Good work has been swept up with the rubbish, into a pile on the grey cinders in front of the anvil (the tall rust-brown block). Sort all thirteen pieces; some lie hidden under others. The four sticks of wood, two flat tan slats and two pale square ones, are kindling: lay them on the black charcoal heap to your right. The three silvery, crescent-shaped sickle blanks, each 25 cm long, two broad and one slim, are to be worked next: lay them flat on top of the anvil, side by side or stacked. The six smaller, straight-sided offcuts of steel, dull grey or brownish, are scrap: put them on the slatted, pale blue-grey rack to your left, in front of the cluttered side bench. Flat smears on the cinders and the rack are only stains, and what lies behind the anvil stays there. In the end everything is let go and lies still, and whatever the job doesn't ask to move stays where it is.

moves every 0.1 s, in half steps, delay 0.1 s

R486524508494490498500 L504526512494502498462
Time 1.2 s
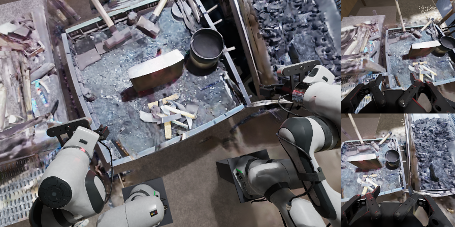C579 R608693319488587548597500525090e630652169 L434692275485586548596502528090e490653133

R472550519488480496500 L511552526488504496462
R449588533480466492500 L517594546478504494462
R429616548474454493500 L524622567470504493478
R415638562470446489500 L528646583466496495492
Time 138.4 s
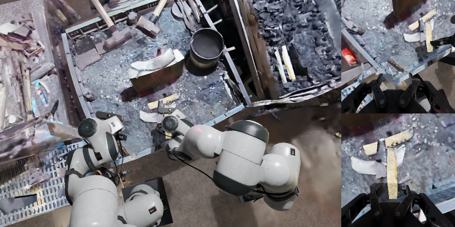C579 R508810292498599510600501503076e560651249 L438764272500600499598500482084e476624187

R486518502
R494510502
R498502500
R500496498
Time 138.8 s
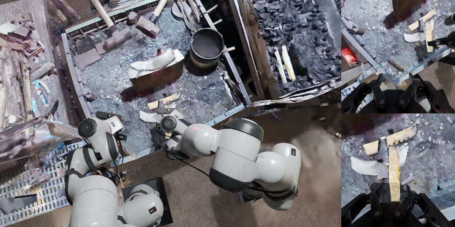C579 R506814292498600510600502502076e558654251 L438764272500600499598500482084e476624187

R502492498
R502492498
R502492498
R504492498
R502492498
R504492498
R504492498
R504494498
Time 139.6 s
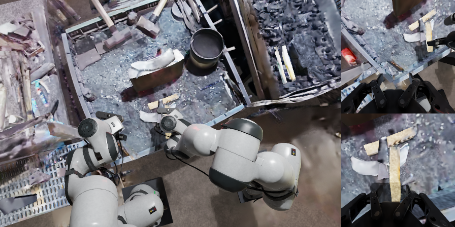C579 R505813292497599510600503502076e558654251 L438764272500600499598500482084e476624187

R506496496
R508498496
R508500496
R506500498
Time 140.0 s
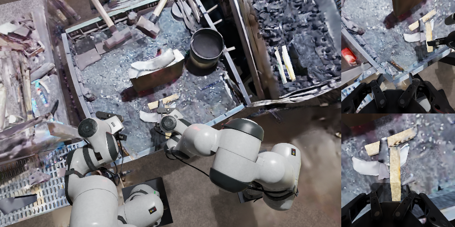C579 R505813292497599510600503502076e558653251 L438764272500600499598500482084e476624187

R504500498
hold
hold
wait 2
R500506500500498500489
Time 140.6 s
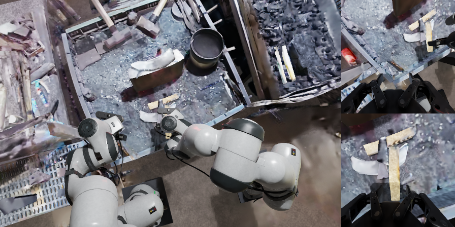C579 R506813292497600510600502502076e558653251 L438764272500600499598500482084e476624187

R498512500500498500489
R498518502500498500490
R496524502
R496530502
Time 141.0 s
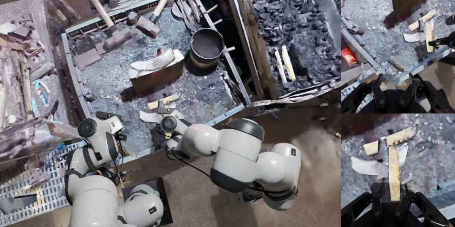C579 R506813292497600510600502502065e558653251 L438764272500600499598500482084e476624187

R494534502
R492538504
R490538508
R486538510
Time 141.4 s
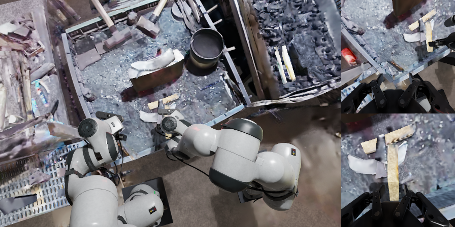C579 R507815291498600509600501502065e558654251 L438764272500600499598500482084e476624187

R484538512
R482536514
R480536514
R480536514
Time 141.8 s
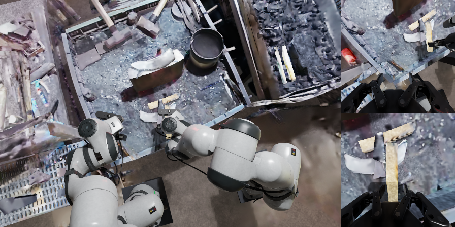C579 R507817291499600509600501503065e557655251 L438764272500600499598500482084e476624187

R480538514
R480538514
R480538514
R482538514
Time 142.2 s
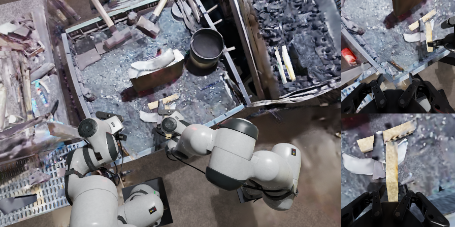C579 R507818291499600509600501503065e556657252 L438764272500600499598500482084e476624187

R482538514
R482534512
R482530512
R482526512
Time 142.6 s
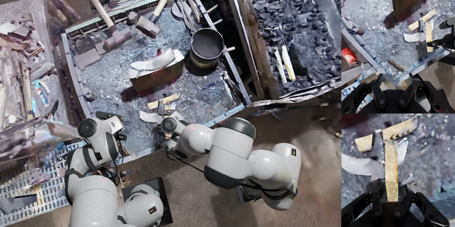C579 R507820291499600509600501503065e555658252 L438764272500600499598500482084e476624187

R482524512
R482522512
R486522510
R490518508
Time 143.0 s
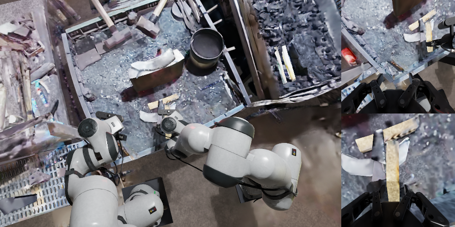C579 R506822292498600509600502502065e554660253 L438764272500600499598500482084e476624187

R494510504
hold
R500496498
R500492498
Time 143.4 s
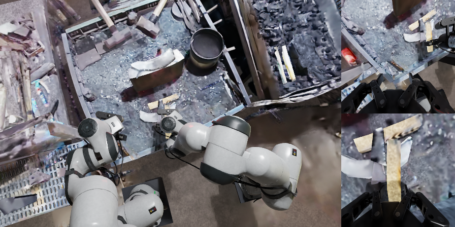C579 R505824293497599510600502503065e553662254 L438764272500600499598500482084e476624187

R502492498
R502492498
R504492498
R504492498
R504492498
R504494498
R504494498
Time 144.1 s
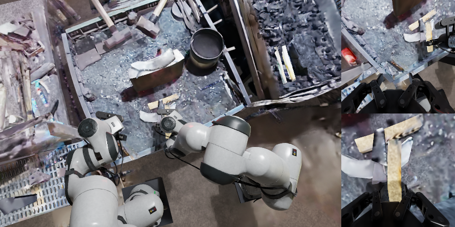C579 R504824293497599510600503503065e553662254 L438764272500600499598500482084e476624187

R506496498
R508498496
R508498496
R506500498
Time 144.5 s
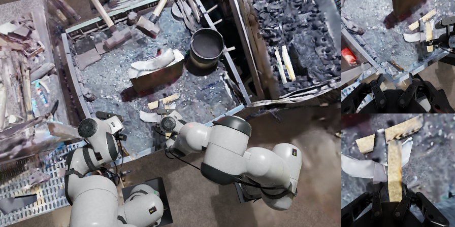C579 R504824293497599510600503503065e553662254 L438764272500600499598500482084e476624187

hold
hold
R500500500500500500460
R500500500500500500460
